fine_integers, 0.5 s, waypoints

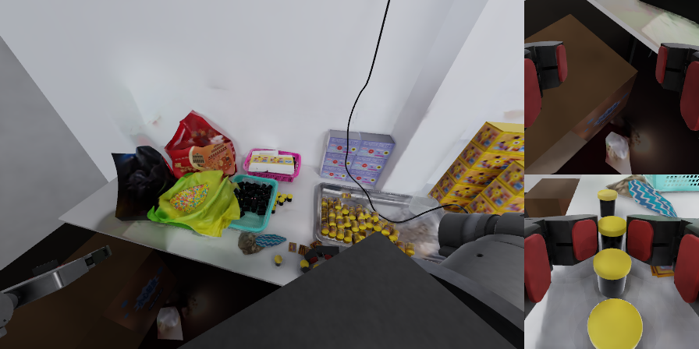R 345 -312 35, 65 67 -36, 72 -70 0, 9. L 707 428 104, 73 2 -68, 2 -100 -1, 106. Base. Head -27 38. Camera 127 -28 756, 70 -34 -63, -45 -89 -2
34487,-31180,3513,-20989,-8913,-14465,866,70711,42776,10426,-28624,-275,-12465,10600,0,0,0,-4714,6643

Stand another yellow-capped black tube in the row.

34493,-30791,4397,-20835,-9058,-14533,7533,70709,42786,10420,-28616,-285,-12445,10600,1,1,-3,-4696,6622
